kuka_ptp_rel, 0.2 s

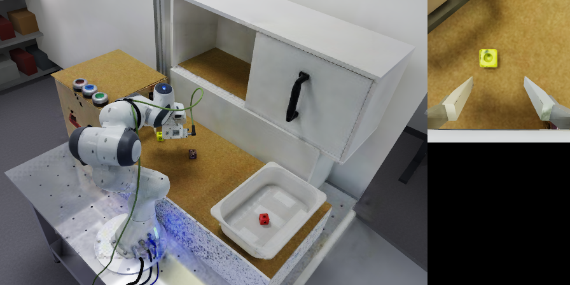R joints 24 -41 7 -164 18 140 13, 321 212 84, 21 27 -94, 79 -62 0, 79. Camera -550 -820 1177, 58 49 -65, 68 -73 6

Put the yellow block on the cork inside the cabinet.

PTP_REL {A1 1.90, A2 5.89, A3 2.81, A4 0.66, A5 1.71, A6 5.77, A7 2.31}
GRIP(79.3)
